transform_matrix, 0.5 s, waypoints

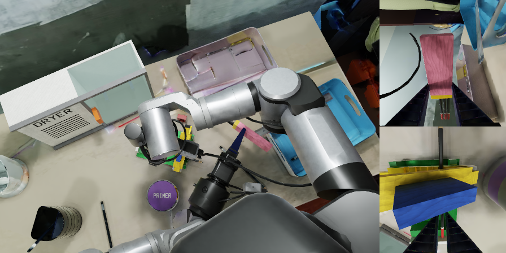R 359 -24 48, 0 0 -100, -68 74 0, 14. L 258 -233 158, 44 -90 0, 0 0 -100, 40. Camera 172 -11 982, 21 -13 -97, -53 -85 0
right matrix: -0.738 -0.675 0.005 0.359 -0.675 0.738 0.001 -0.024 -0.004 -0.003 -1.000 0.048; gripper: 0.014
left matrix: -0.898 0.001 0.440 0.258 -0.440 0.000 -0.898 -0.233 -0.001 -1.000 0.000 0.158; gripper: 0.040

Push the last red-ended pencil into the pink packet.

right matrix: -0.738 -0.675 0.001 0.356 -0.675 0.738 0.001 -0.026 -0.001 0.000 -1.000 0.051; gripper: 0.000
left matrix: -0.898 0.002 0.441 0.258 -0.441 -0.001 -0.898 -0.233 -0.001 -1.000 0.001 0.158; gripper: 0.000
